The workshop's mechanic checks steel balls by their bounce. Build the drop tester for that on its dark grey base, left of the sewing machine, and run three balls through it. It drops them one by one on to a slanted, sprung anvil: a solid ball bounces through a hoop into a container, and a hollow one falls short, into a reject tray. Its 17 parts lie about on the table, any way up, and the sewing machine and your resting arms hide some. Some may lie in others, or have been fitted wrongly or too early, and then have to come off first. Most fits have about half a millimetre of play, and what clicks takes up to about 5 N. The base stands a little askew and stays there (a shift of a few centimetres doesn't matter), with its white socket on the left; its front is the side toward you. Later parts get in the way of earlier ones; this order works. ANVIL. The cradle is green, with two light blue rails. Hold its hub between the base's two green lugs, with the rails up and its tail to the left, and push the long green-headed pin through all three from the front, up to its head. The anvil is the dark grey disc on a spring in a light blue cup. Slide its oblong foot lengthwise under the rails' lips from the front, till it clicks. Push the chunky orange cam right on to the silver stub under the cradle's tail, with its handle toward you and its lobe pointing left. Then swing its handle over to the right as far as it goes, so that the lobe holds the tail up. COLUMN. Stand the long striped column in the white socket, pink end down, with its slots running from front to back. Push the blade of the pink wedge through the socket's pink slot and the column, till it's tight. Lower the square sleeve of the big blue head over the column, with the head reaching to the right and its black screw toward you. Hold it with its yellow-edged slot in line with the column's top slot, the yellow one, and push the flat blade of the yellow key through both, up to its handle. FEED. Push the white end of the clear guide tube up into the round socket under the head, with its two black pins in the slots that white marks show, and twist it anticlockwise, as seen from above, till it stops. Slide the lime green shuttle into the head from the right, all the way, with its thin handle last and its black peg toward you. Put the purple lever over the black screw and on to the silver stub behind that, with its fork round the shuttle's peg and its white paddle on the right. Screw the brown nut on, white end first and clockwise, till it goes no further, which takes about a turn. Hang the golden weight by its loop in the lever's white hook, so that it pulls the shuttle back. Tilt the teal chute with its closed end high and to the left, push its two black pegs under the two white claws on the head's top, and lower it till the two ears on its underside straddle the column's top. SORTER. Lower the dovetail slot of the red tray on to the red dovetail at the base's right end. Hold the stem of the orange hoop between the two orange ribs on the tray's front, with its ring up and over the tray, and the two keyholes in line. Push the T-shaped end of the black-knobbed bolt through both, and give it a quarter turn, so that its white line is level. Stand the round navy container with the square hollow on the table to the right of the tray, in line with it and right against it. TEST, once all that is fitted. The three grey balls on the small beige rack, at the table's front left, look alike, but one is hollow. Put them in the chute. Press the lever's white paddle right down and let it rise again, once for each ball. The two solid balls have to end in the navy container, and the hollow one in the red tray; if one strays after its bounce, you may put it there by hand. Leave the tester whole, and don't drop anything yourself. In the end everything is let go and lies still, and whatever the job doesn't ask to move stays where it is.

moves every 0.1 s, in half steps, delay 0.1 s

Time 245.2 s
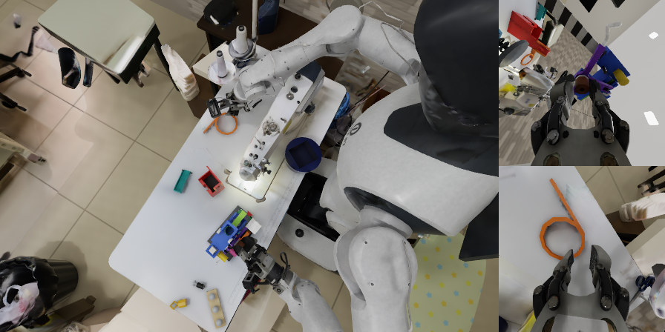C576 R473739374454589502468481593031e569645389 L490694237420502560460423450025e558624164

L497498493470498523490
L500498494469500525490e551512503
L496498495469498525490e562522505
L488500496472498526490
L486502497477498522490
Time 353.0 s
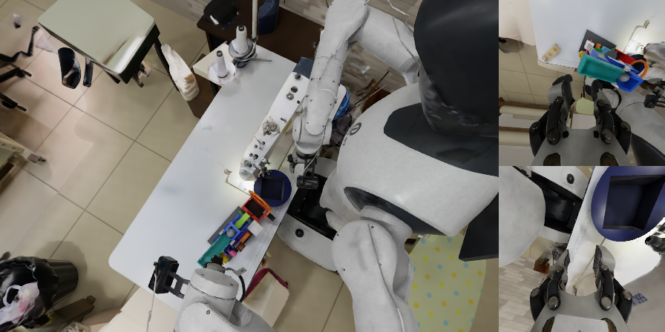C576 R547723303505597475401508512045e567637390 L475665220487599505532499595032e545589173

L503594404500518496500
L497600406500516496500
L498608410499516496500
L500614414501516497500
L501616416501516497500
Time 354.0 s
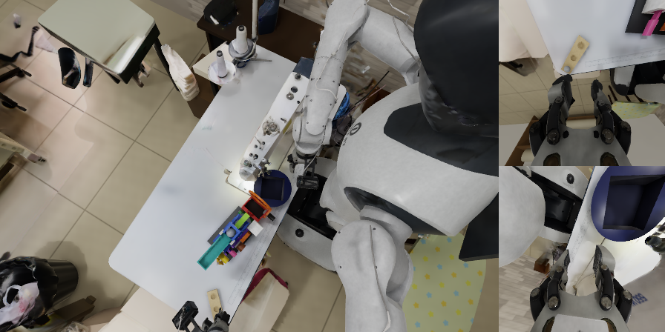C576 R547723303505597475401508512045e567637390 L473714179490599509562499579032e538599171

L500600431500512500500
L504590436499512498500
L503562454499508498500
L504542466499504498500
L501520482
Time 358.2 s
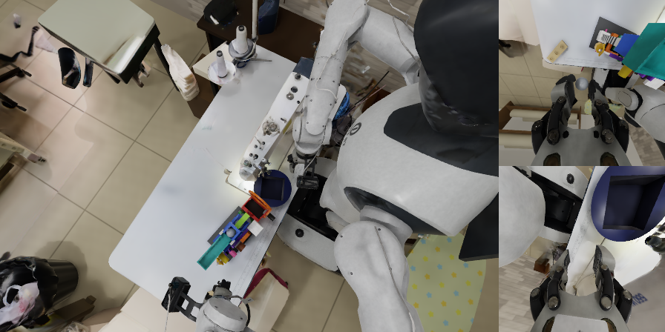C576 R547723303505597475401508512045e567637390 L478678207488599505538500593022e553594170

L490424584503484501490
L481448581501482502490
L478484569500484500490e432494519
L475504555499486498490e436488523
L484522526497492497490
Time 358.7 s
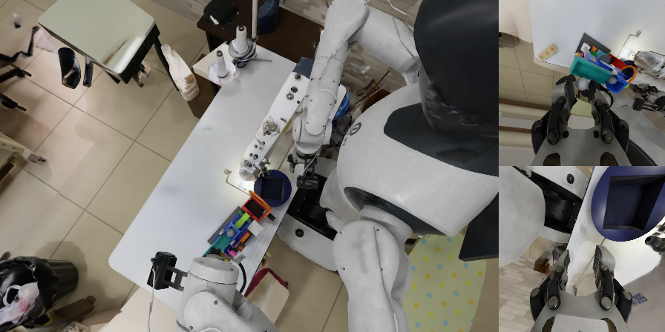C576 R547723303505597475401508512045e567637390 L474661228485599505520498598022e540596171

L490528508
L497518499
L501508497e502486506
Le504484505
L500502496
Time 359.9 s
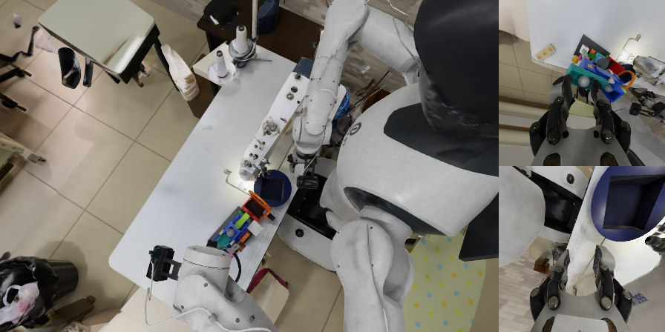C576 R547723303505597475401508512045e567637390 L473665231486599504518499598032e536594173

hold
hold
hold
hold
hold
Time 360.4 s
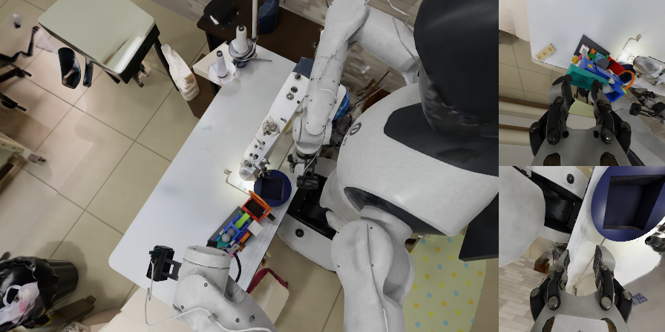C576 R547723303505597475401508512045e567637390 L473665230486599504518499598033e536594173

hold
hold
L501486502501506502467
L503472501501512504467
L500472504501526508480
L498480505501538513500e532470504
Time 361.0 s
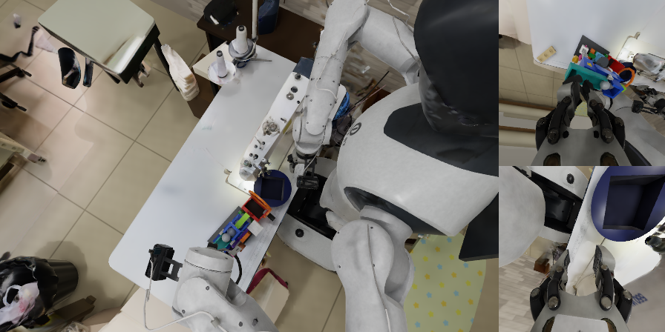C576 R547723303505597475401508512045e567637390 L473662231485599505525499597001e538593173

L501488504504546520500e556470499
L506492498505548524500
L511494496513548532500
L513494495517546538500
L522498489521542541500
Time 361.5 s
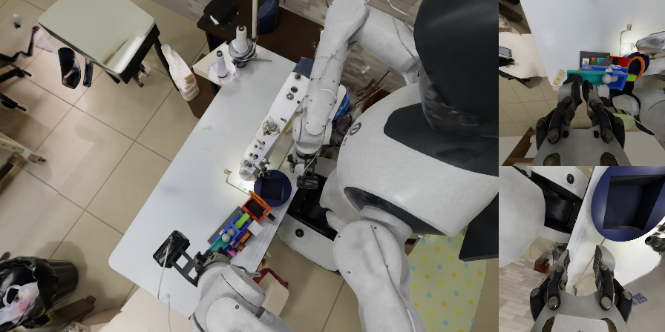C576 R547723303505597475401508512045e567637390 L473659232468592522564504577000e555590172

L524500490523540542500
L529504491525538540500
L530506494526538539500
L534512499523540536500
L538518502519538531500
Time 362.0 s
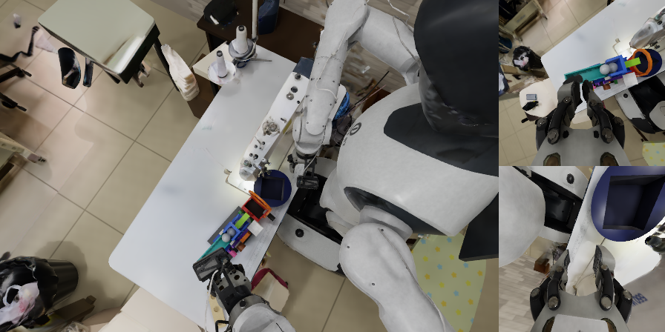C576 R547723303505597475401508512045e567637390 L479660230452569554585521549000e582602171

L549536519512542525500
L559552534507548523500
L568566557504554520500
L571574569503556518500e488558496
L563566572503552514500e468504485
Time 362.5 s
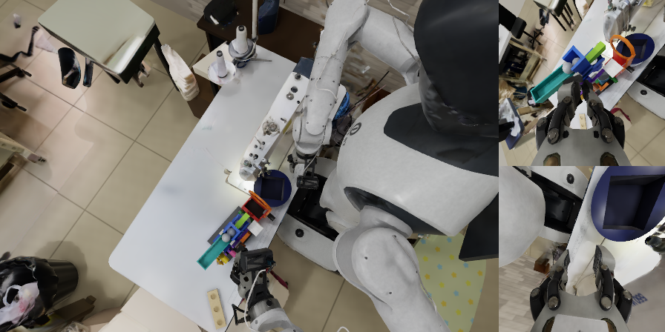C576 R547723303505597475401508512045e567637390 L493673237468557576591540509000e591626171

L561564562501548508500
L542546541500532506500
L529532529501520502500e461468483
L512514514501510502500e471466488
L510510503
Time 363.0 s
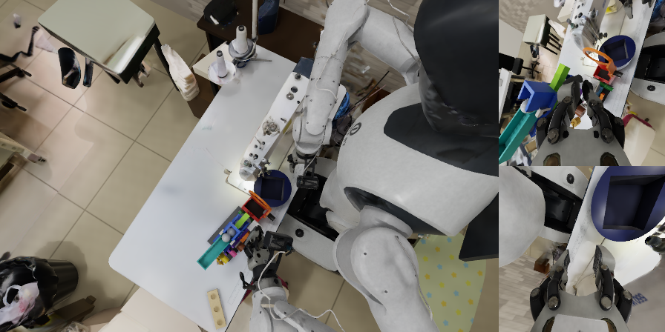C576 R547723303505597475401508512045e567637390 L504684249487554583587547483000e583625168

L502504499
hold
hold
L501512502
L504524505
L510526513
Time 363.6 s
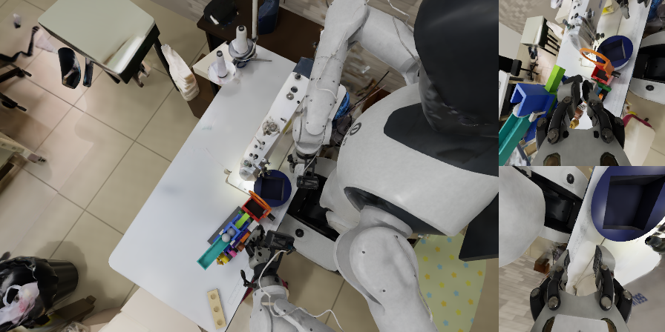C576 R547723303505597475401508512045e567637390 L505685249488554583586547482000e582623167

L515522520e490490496
L517520526e488492496
L522526523
L516528517
L509528512
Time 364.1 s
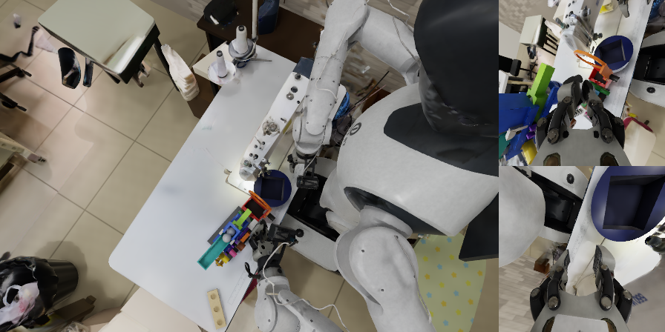C576 R547723303505597475401508512045e567637390 L507692253488554583586547482000e579623166

L504526505
L501522502
L499520498
L499518498
L499516496
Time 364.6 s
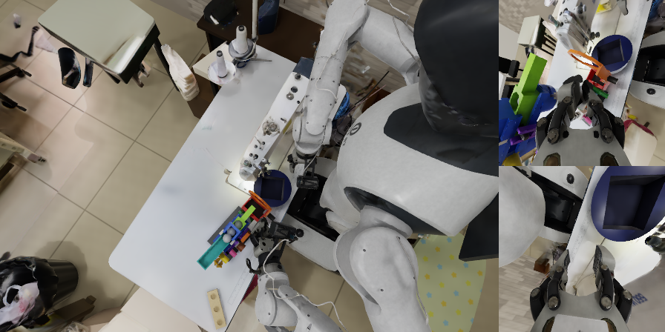C576 R547723303505597475401508512045e567637390 L508696255488554583586547482000e576624166

L499512496
L499508496
L499506498
L499496498
L501488497
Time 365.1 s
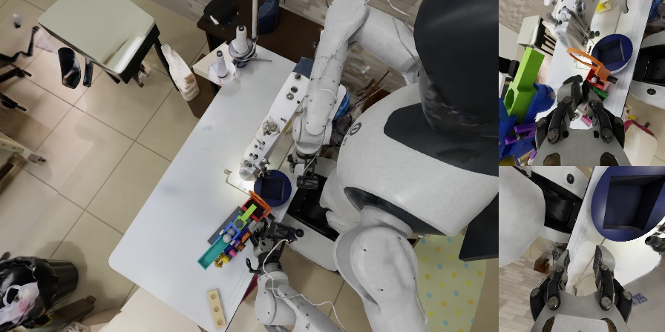C576 R547723303505597475401508512045e567637390 L508697255489554584586547482000e576624166

L500476496
L499468496
L494468490
L491470482
L486476475
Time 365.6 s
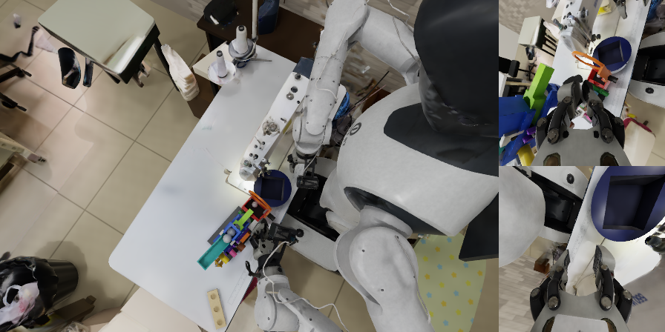C576 R547723303505597475401508512045e567637390 L508692253489554583587547481000e579623166

L481480473
L483484479
L488484487
L496488495
L499496496e497488499
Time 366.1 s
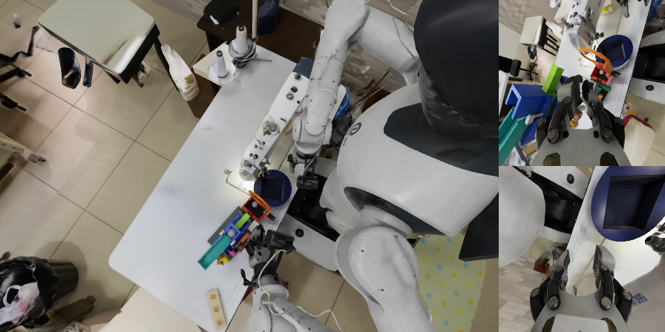C576 R547723303505597475401508512045e567637390 L505686249489554583586547481000e580621167

Le496488500
hold
hold
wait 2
L501504504
L502512506
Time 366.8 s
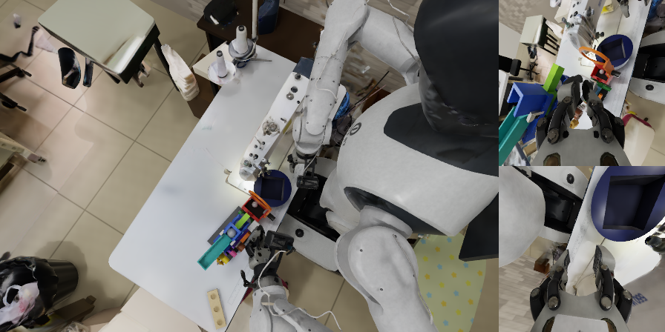C576 R547723303505597475401508512045e567637390 L505686249488554583586547482000e580620167

L510518513
L515520520
L519522525
L519524525
L513526516
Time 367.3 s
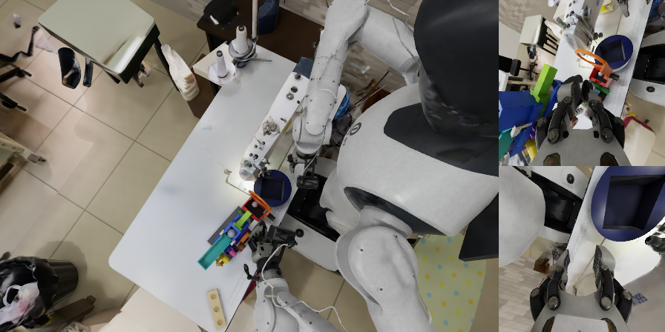C576 R547723303505597475401508512045e567637390 L507691252488554583586547482000e578621166

L507526508
L503526503
L501524502
L500520500
L499518498
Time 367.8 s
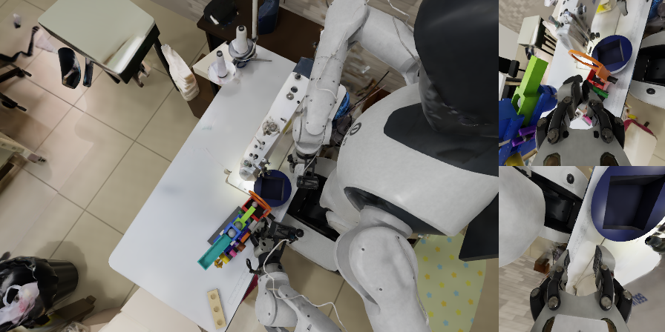C576 R547723303505597475401508512045e567637390 L508696255488554583586547482000e575622166

L499514496
L499512496
L499508496
L499506496
L501496497
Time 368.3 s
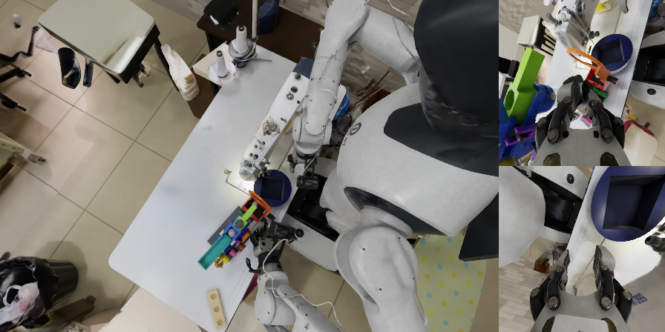C576 R547723303505597475401508512045e567637390 L508698255489554584586547482000e574623165

L501488497
L500476496
L500470494
L495470487
L490472480
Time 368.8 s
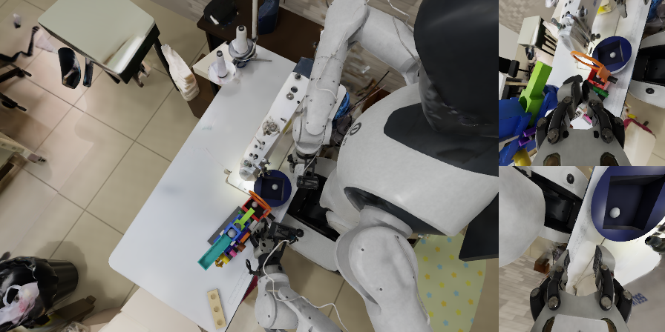C576 R547723303505597475401508512045e567637390 L508693254489554583586547481000e577622166

L486478475
L482482471
L485484478
L490484485
L495490493
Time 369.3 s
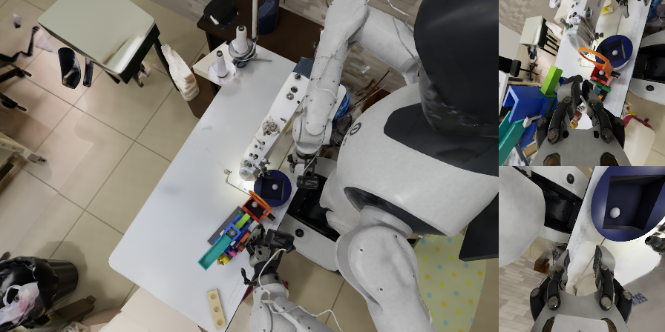C576 R547723303505597475401508512045e567637390 L505687249489554583586547481000e579620166

L499498496
hold
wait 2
L502508499
L503514501
L509518512
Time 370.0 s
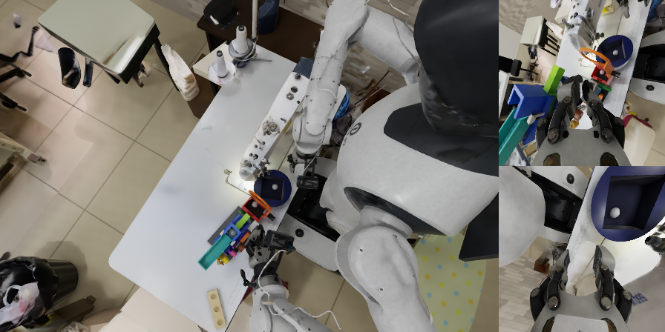C576 R547723303505597475401508512045e567637390 L505687249488554583586547482000e579620167

L515520520
L517522527
L519524527
L514524518
L506524510
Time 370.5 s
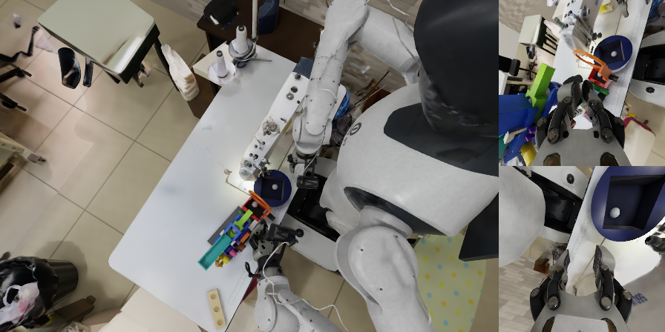C576 R547723303505597475401508512045e567637390 L507691253488555583586547482000e578621166

L501524504
L501522502
L498520501
L498518501
L497514499
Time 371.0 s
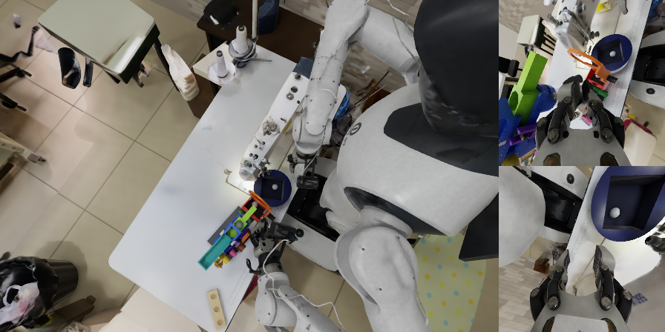C576 R547723303505597475401508512045e567637390 L508697254488554583587547482000e575623165

L499510498
L499506498
L499506498
L499496498
L501488497
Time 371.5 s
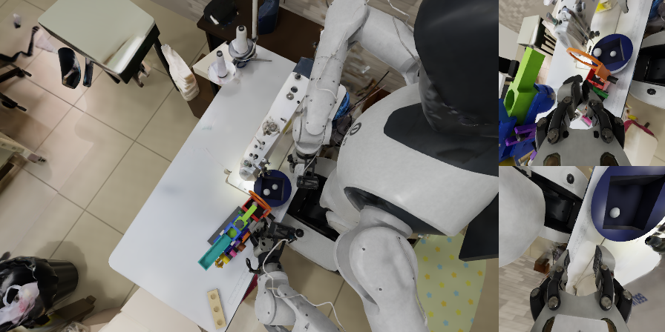C576 R547723303505597475401508512045e567637390 L508697255489554584586547482000e575623165

L500476496
L500470496
L496468489
L491470482
L484476476
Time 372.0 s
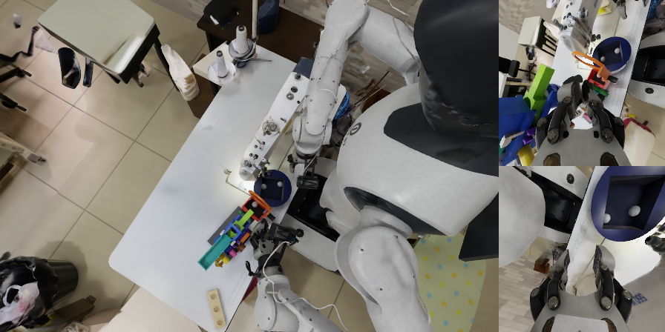C576 R547723303505597475401508512045e567637390 L508691253489554583587547481000e578621166

L481482473
L485484478
L490484487
L496488495
L497496499
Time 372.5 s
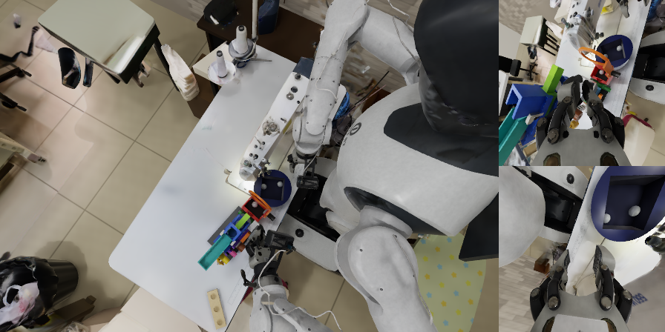C576 R547723303505597475401508512045e567637390 L505686249488554583586547481000e580620167

hold
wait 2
L507486475500500500528
L517472452500500500528
L520460421497498499521
L525452406497498499505
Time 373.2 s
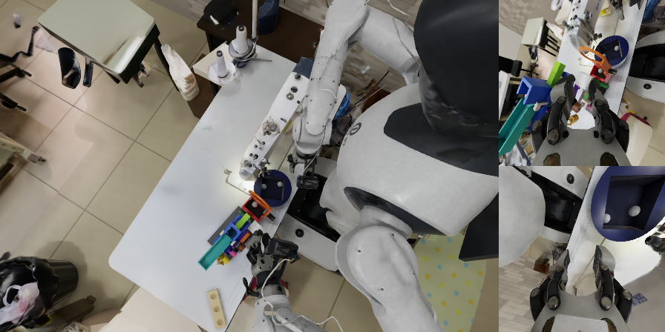C576 R547723303505597475401508512045e567637390 L507682243489554584586547481025e584617169

L518462422e536442526
L511476446e518450519
L507490474
L502498488
hold
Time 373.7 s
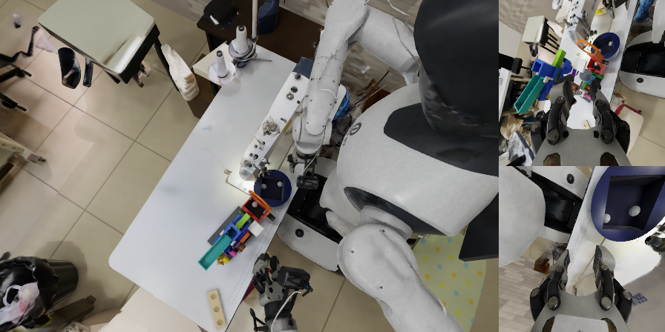C576 R547723303505597475401508512045e567637390 L511675230489555583587546481028e591607173

hold
hold
hold
hold
hold
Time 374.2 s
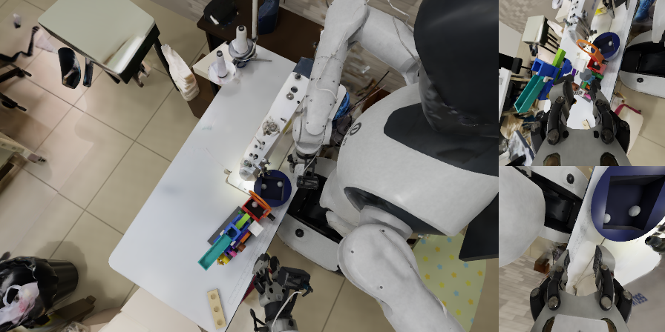C576 R547723303505597475401508512045e567637390 L511675229489555583587546481028e591607173

hold
hold
hold
hold
hold
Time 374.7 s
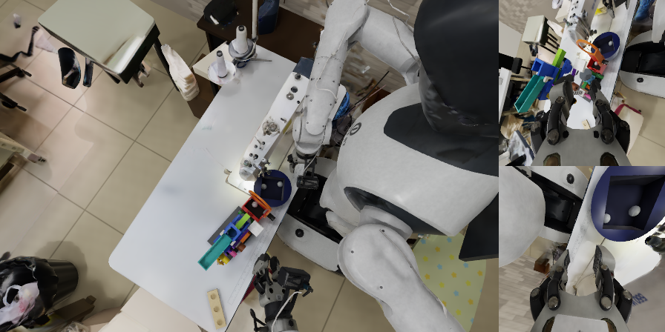C576 R547723303505597475401508512045e567637390 L511675229489555583587546481028e591607173

hold
hold
hold
hold
hold
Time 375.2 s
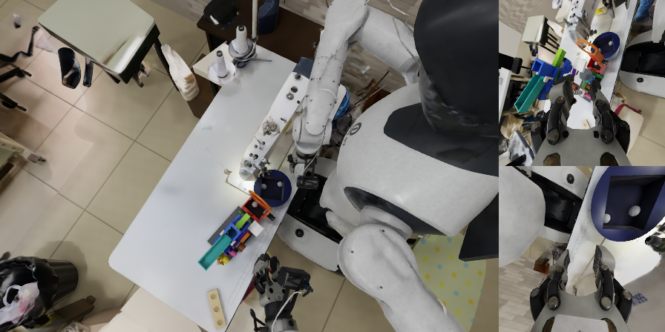C576 R547723303505597475401508512045e567637390 L511675229489555583587546481028e591607173

done
